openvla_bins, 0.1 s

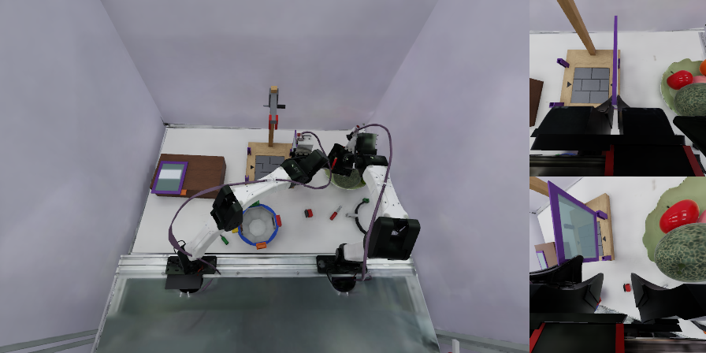R 272 -40 920, -33 -15 93, 88 32 36, 60. L 139 -66 947, 1 -52 86, 100 2 1, 6. Camera 973, 2 -50 -87

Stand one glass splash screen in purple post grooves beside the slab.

128 128 128 128 128 128 167 128 129 129 128 128 128 0
